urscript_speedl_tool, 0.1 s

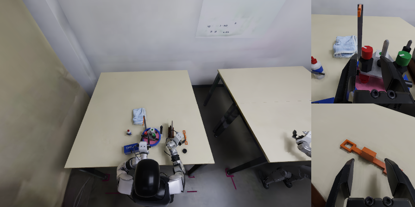R 220 1039 430, 75 39 53, 59 -2 -81, 46. L -89 887 378, 2 7 100, 100 5 -2, 35. Camera 1072, -1 79 62, 100 2 0

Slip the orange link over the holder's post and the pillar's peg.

speedl(in_tool([0.004, -0.003, 0.011, 0.00, 0.00, 0.00]), a=5) # right
rq_move(108) # right
speedl(in_tool([0.000, 0.000, 0.000, 0.00, 0.00, 0.00]), a=5) # left
rq_move(142) # left
